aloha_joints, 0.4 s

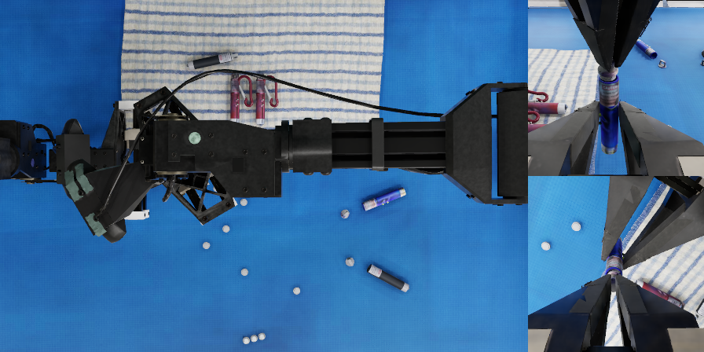R joints 0 37 -33 2 84 -30, -2 67 117, -3 3 -100, 87 49 -2, 1. L joints 0 29 63 1 -91 -1, -1 71 74, -1 -100 -2, -100 1 0, 12. Camera -20 -14 860, 0 -1 -100, -2 -100 1
[0.001, 0.511, 1.097, 0.015, -1.594, -0.013, 0.20, -0.002, 0.654, -0.579, 0.040, 1.465, -0.527, 0.02]

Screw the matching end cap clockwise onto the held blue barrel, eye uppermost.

[0.001, 0.511, 1.098, 0.015, -1.600, -0.013, 0.00, -0.003, 0.602, -0.444, 0.039, 1.320, -0.316, 0.00]
